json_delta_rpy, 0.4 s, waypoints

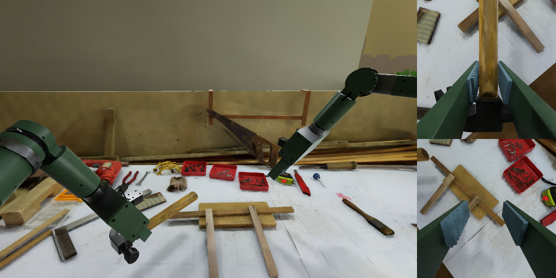R 625 -198 161, 30 39 -87, 73 -68 -6, 48. L 476 150 94, 35 -30 -88, -64 -77 1, 23. Base. Camera 125 0 429, 95 0 -32, 0 -100 0

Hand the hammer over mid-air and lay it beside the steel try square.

{"right": {"position": {"x": 71.3, "y": -79.6, "z": -16.2}, "rotation": {"roll": -2.4, "pitch": 2.0, "yaw": -25.8}, "grip": 0.58}, "left": {"position": {"x": -14.1, "y": 60.4, "z": -18.0}, "rotation": {"roll": -0.5, "pitch": -1.1, "yaw": 23.8}, "grip": 0.00}}
